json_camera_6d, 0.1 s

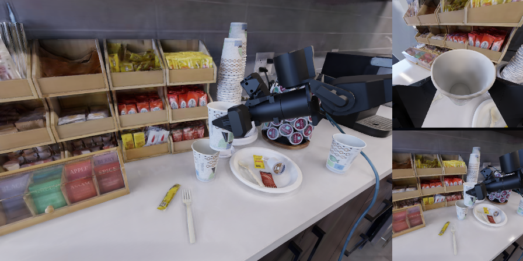R 72 -31 486, -78 13 61, 55 -30 78, 77. Camera 417, 2 -88 -47
{"arm": {"position": [0.072, -0.031, 0.486], "rotation": [-0.283, -0.944, -0.166, 0.553, -0.302, 0.776], "gripper": 0.077}}

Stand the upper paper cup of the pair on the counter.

{"arm": {"position": [0.093, -0.005, 0.468], "rotation": [-0.295, -0.937, -0.189, 0.538, -0.326, 0.777], "gripper": 0.075}}
